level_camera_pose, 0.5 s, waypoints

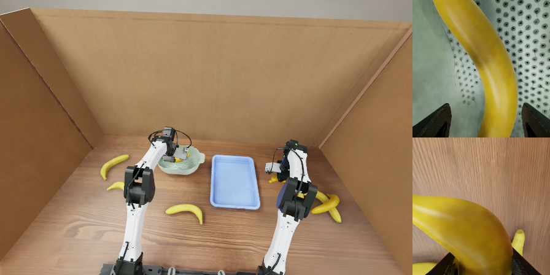R 420 815 478, 6 100 1, 18 -2 98, 35. L -182 822 627, 6 92 38, -15 39 -91, 58. Camera 901, 1 72 69, 100 -2 0
R605704370506600501518498598035 L455705407506592538485539409058

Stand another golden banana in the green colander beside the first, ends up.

R593700373492600504530499595000 L464691399522587544473549417058
